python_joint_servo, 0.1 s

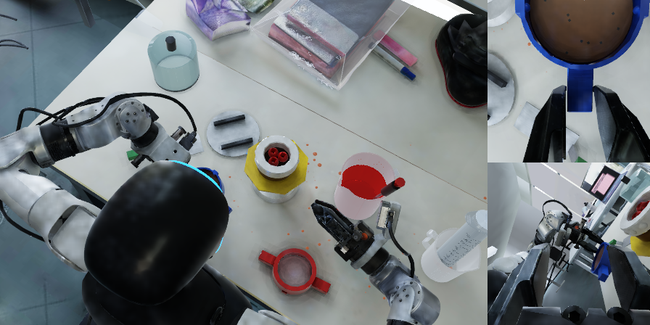R joints -16 -56 7 2 92 53 63, 245 -105 165, 24 95 19, 52 3 -85, 43. L joints -20 82 -16 -27 -16 15 -70, 221 159 79, 7 -45 -89, -95 23 -20, 18. Camera -79 -151 927, 39 22 -89, 50 -87 0
right.servo_j([-0.282, -0.980, 0.121, 0.032, 1.599, 0.917, 1.108])
right.gripper.move(0.043)
left.servo_j([-0.349, 1.423, -0.286, -0.476, -0.283, 0.267, -1.229])
left.gripper.move(0.018)

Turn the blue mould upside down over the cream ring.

right.servo_j([-0.292, -0.978, 0.131, 0.042, 1.599, 0.930, 1.116])
right.gripper.move(0.044)
left.servo_j([-0.256, 1.426, -0.160, -0.548, -0.195, -0.010, -1.078])
left.gripper.move(0.000)
